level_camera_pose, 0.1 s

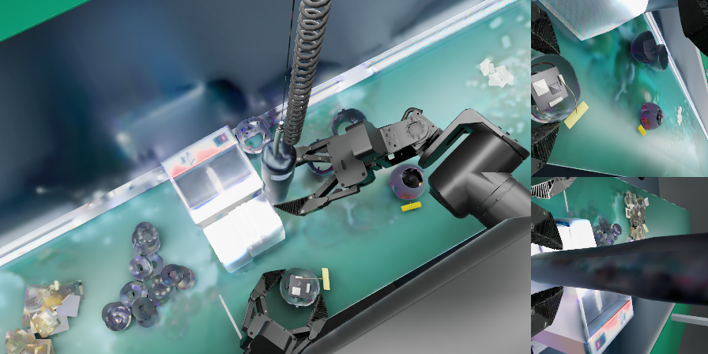R 14 805 167, -86 44 -25, -28 0 96, 45. L 70 927 25, 48 50 72, 83 0 -55, 75. Camera 948, 0 97 23, 100 0 0
R503701292414544475472500596045 L517732256548550572583500445075

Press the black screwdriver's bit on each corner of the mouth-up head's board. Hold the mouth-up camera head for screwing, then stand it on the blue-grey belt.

R503701292414544475472500596000 L517732256548550572583500445047
